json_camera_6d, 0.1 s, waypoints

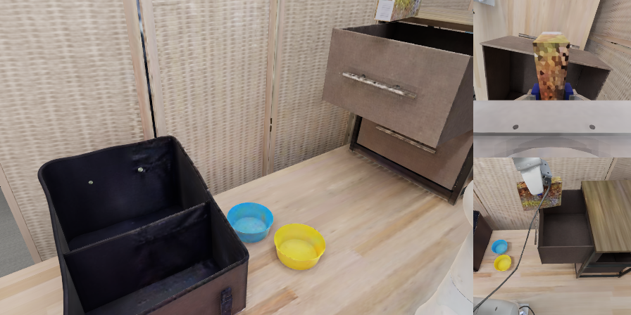R 354 -387 667, 11 78 61, -70 -38 60, 30. Camera 588, 1 -86 -51
{"arm": {"position": [0.354, -0.387, 0.667], "rotation": [-0.704, 0.496, -0.507, -0.702, -0.378, 0.604], "gripper": 0.030}}

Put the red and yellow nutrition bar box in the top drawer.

{"arm": {"position": [0.404, -0.407, 0.702], "rotation": [-0.748, 0.472, -0.466, -0.652, -0.391, 0.650], "gripper": 0.027}}
